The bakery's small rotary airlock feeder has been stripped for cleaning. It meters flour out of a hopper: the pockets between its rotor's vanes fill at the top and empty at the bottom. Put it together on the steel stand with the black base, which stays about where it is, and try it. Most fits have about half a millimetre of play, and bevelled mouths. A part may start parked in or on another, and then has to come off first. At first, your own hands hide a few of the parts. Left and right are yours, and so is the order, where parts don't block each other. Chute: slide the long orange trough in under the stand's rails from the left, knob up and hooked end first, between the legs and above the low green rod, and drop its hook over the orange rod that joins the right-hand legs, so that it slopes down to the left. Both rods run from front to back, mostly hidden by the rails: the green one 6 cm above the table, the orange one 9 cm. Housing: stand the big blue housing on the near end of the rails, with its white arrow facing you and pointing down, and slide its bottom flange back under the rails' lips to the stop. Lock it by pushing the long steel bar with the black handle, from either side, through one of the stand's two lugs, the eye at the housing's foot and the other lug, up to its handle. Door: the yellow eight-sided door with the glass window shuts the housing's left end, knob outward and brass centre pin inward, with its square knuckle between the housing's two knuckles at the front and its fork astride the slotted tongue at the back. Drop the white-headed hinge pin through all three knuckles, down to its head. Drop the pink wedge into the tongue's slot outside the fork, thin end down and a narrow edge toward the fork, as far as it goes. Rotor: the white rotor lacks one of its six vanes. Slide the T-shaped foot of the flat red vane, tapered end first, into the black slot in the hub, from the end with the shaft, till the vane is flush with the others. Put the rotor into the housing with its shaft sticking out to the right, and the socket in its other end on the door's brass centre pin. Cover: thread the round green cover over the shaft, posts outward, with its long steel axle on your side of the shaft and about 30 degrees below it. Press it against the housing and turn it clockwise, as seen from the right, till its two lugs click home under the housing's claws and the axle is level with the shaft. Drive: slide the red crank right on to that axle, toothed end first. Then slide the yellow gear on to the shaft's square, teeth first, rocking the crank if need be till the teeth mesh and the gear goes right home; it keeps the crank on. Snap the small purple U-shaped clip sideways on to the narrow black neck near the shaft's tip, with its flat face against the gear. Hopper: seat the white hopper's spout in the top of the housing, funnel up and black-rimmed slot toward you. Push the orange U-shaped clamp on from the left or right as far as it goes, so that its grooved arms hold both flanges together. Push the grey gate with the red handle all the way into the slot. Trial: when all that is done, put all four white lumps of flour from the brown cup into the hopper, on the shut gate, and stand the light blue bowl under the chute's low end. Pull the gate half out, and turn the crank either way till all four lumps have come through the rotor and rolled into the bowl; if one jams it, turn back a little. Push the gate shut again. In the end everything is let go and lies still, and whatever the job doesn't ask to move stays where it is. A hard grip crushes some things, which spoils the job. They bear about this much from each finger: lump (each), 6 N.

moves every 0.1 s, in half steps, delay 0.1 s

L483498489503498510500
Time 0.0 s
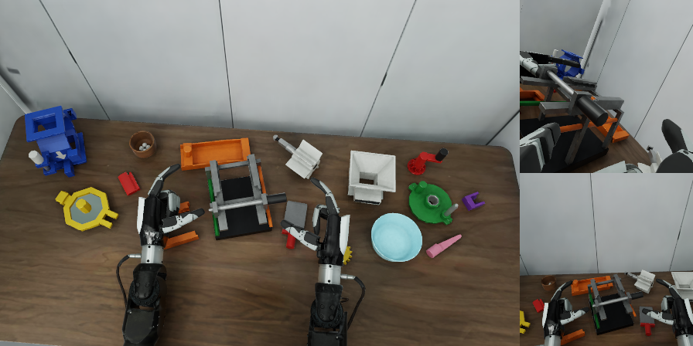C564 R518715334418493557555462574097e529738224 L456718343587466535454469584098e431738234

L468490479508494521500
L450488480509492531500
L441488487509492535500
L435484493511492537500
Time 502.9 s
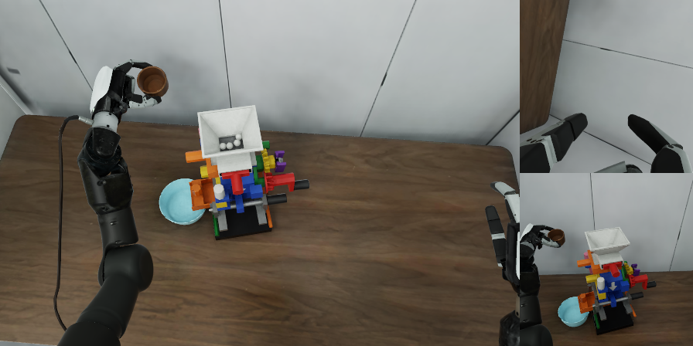C564 R591659313496543590479411541039e603697206 L435694397580543541471468590063e433706294

L483558491491490491490
L481562492491488491490
L485546493494492497490
L481556488490490499490e531506489
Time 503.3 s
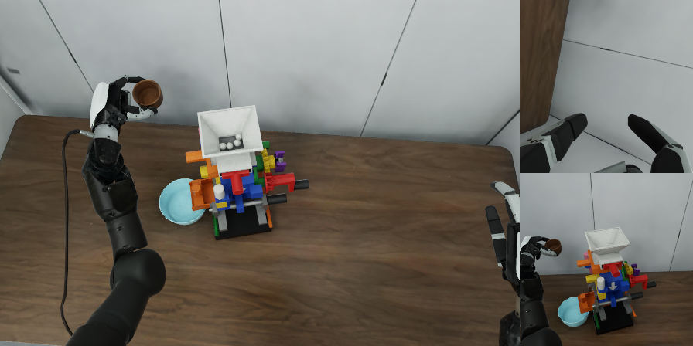C564 R591659313496543590479411541039e603697206 L431704396579541545463474589063e438708292

L475566484488486497490e537506489
L483568483489488491490
L495544490494494497490
L489550485492492499490
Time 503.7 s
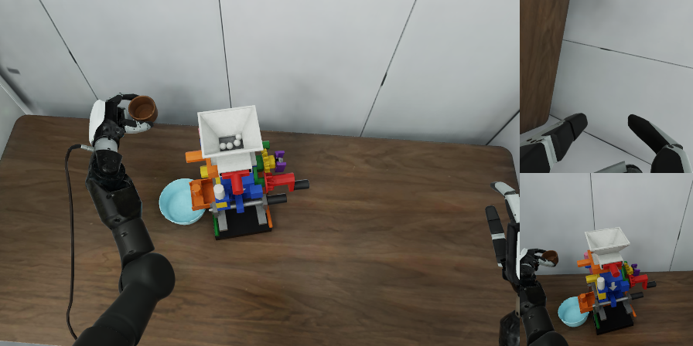C564 R591659313496543590479411541039e603697206 L426715393576543549454482587063e442709290

L480562480490490499490e529502489
L476574474488488497490e533502489
L491548483493492493490
L499542486494494497490
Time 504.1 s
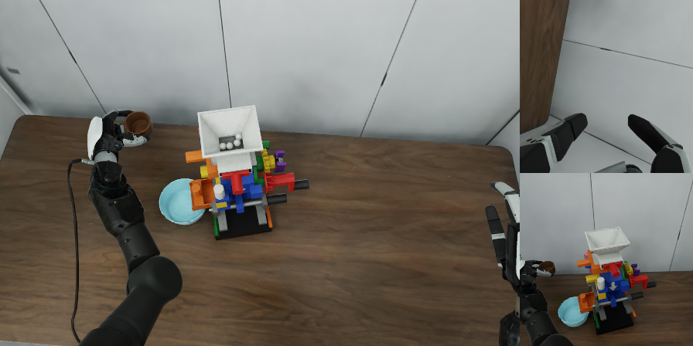C564 R591659313496543590479411541039e603697206 L421726390573545552447489584063e446710289

L495542486494494501490
L492550483492494501490
L493546485492496501490e516498497
L497540490e514494501
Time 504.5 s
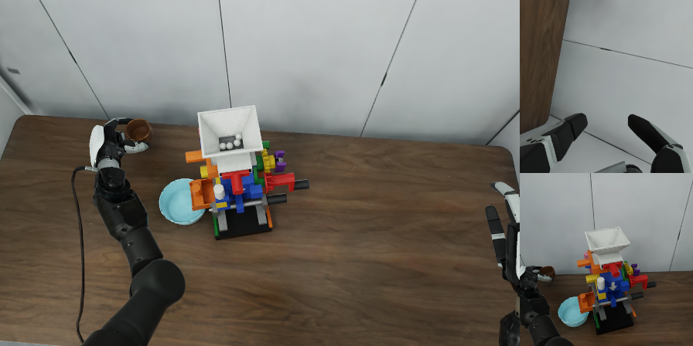C564 R591659313496543590479411541039e603697206 L419733388571546553443492582063e447711287

L506528497
L510518503
L508516501
L506512499
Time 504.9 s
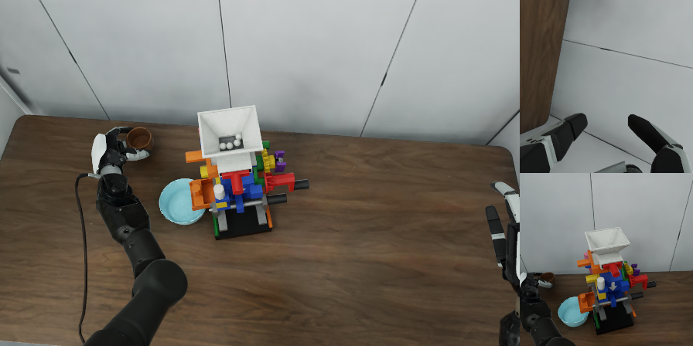C564 R591659313496543590479411541039e603697206 L419739387570547553442494582063e448711287

L504512498
L502514498
L504514498e506496503
L504516498e506494503
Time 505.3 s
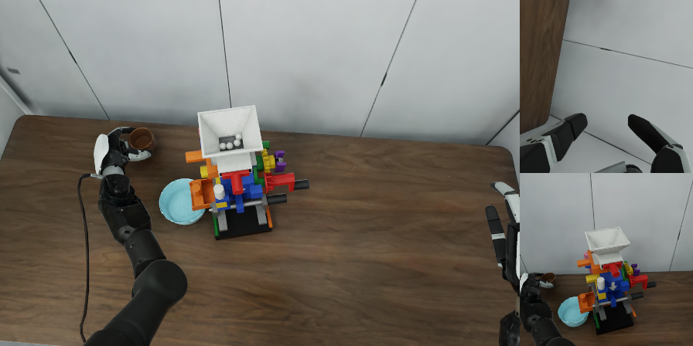C564 R591659313496543590479411541039e603697206 L420740387571547553443493582063e448711287

L502514500
L506502503
L506500501
L504498502
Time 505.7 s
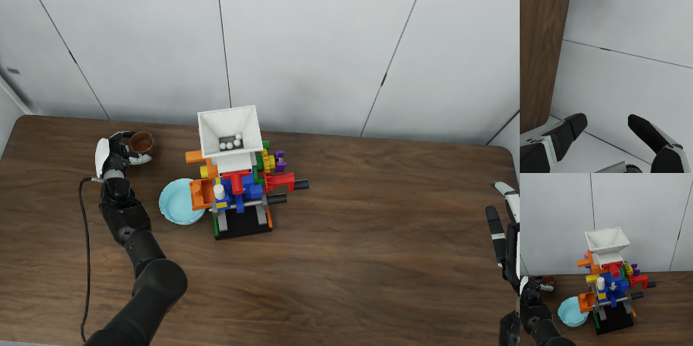C564 R591659313496543590479411541039e603697206 L419743386571546553442495582063e448711287

L504498502
L504498502
L506498501
hold
hold
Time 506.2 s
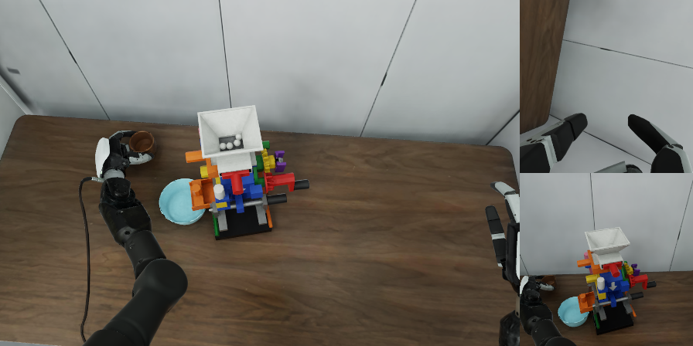C564 R591659313496543590479411541039e603697206 L419743387571546553443494582063e448711287

hold
L500500500500500500522
L500500500500500500522
L500500500500500500516
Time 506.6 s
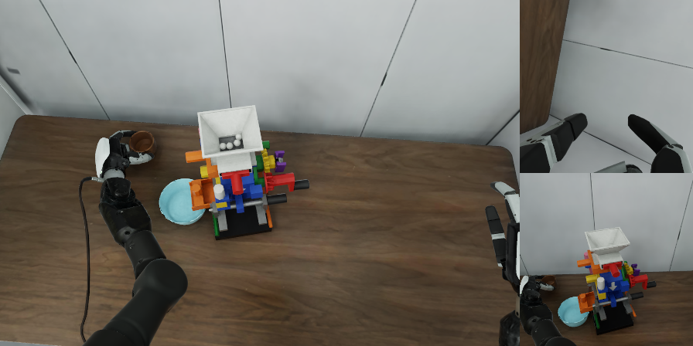C564 R591659313496543590479411541039e603697206 L419743387571546553443494582066e448711287

L500500500500500500505
hold
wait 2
L487494489
L476490480
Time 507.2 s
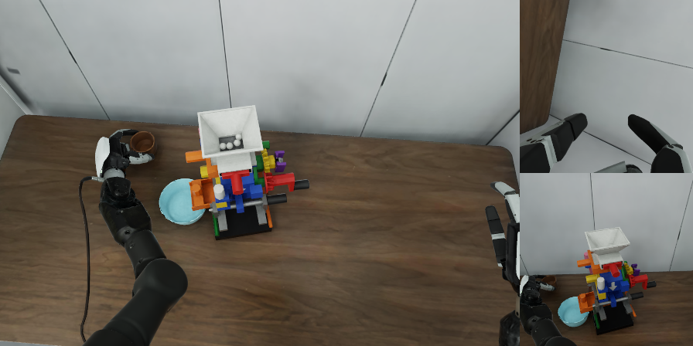C564 R591659313496543590479411541040e603697206 L419742387571546553443493582072e448711287

L470488478
L481498484
L485498487
L487498487
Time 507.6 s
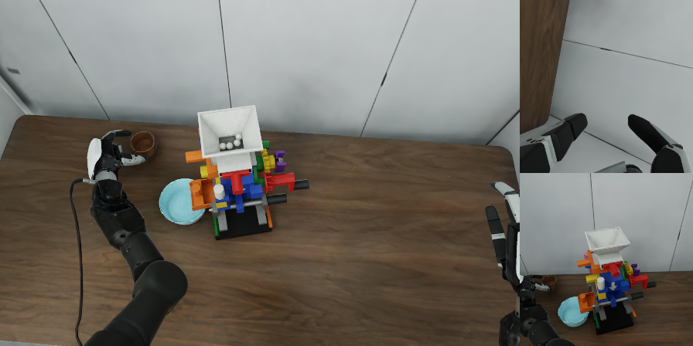C564 R591659313496543590479411541040e603697206 L416740384571546553443493582072e448711287

L485498487
L487498487
L487498487
L485496487
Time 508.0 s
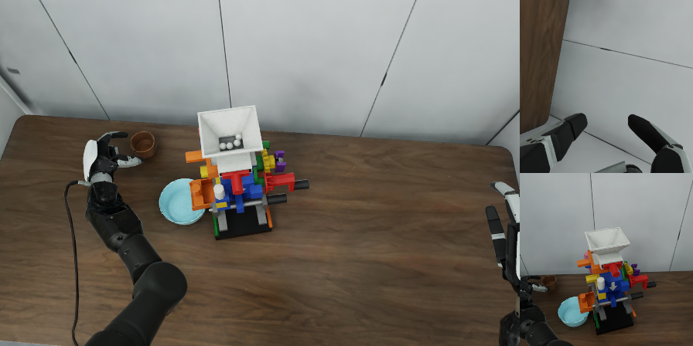C564 R591659313496543590479411541040e603697206 L414738382571546553443493582072e448712286

L485498489
L489500493
L494502497
L500504496
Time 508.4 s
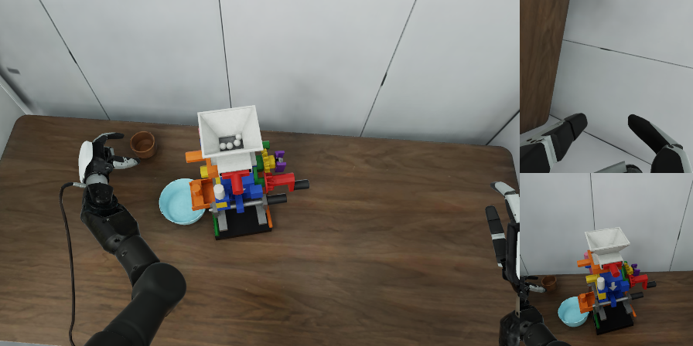C564 R591659313496543590479411541040e603697206 L412738381571546553443493582072e447712286

L500504498
L500504498
L500504498
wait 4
R470502505504492496495 L473488490504496506500
R442504507507486493495 L448478480509492513500
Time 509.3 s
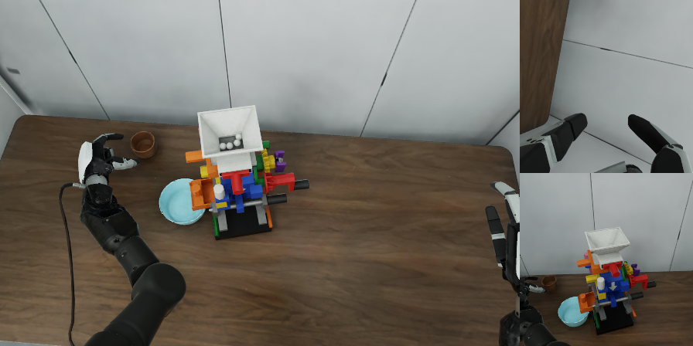C564 R590659313496542590478411541040e603697206 L411738380571547553443492582072e447713285

R432504508509484493500 L436476477509488515500
R429506512509482493500 L436474479509488513500
R427508516509482493500 L436472483509490515500
R423510517509482493500 L431468486511490517500
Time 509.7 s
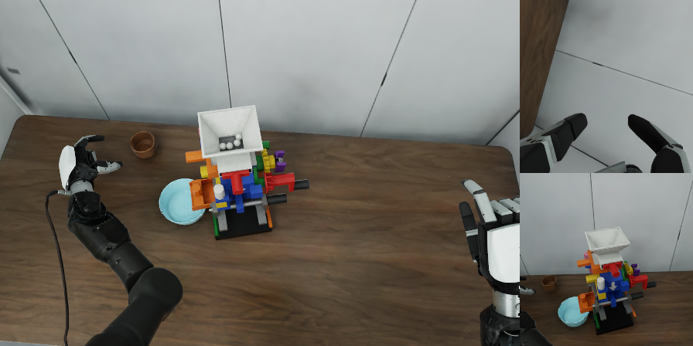C564 R578661315489538592470411534040e602701211 L401734377563550560440483578072e445715284

R447506511506488496500 L451478490507492511500
R447506511506488496500 L457476490507494511500
R437510513507486493500 L451468486509494515500
R423514517507482493500 L440462483512492519500
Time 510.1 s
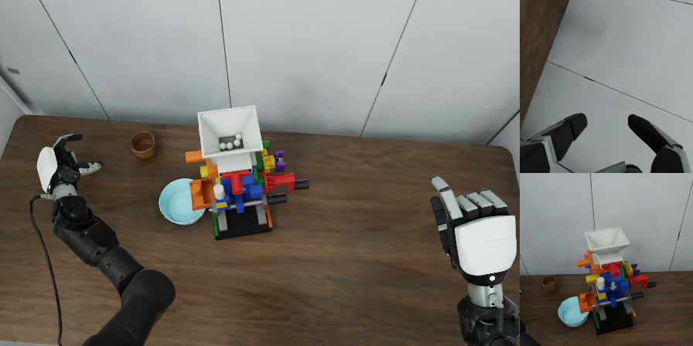C564 R567663318483535592463411527040e600704217 L391729374556552565438473574072e441716283

R449508510506488496500 L455472488507494513500
R449506510506488496500 L461470485507494513500
R439510513507486493500 L458460483512496519500
R425516516507482493500 L452454480514496521500e469516485
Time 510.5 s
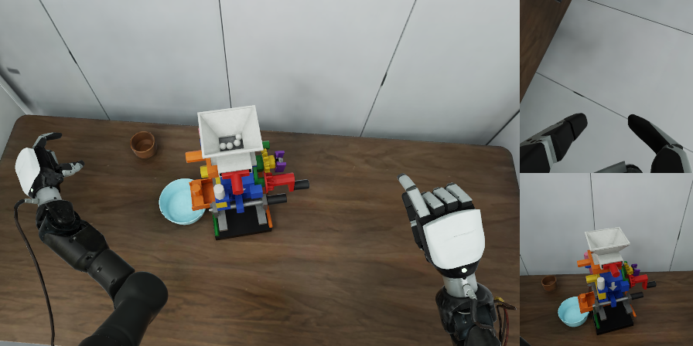C564 R556665320476532592457412520040e597708223 L382723372547553570439462570072e437718282

R451510512504488496500 L463470485507496513500
R451508510504490496500 L466470483507496515500
R439510513505488494500 L470458482510498519500
R425514514505484494500 L466452479512498523500
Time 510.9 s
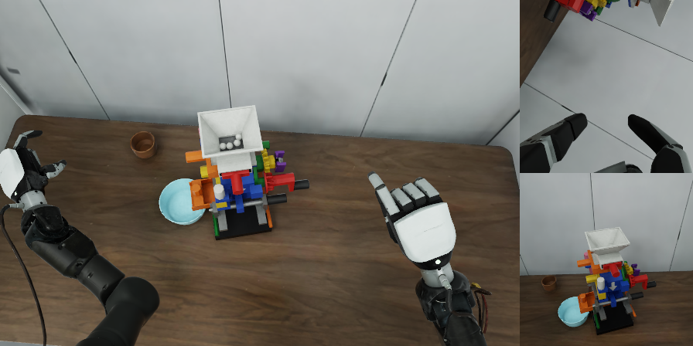C564 R545667323470531590452413513040e594711230 L374716368540554574443451566072e433720280

R451508510506488496500 L475466484509498515500
R449506508506488496500 L481466484507500515500
R439510509505488494500e489500537 L484458481509502517500e468518475
R422514509505484492500e486500545 L484450477512502521500e461522467
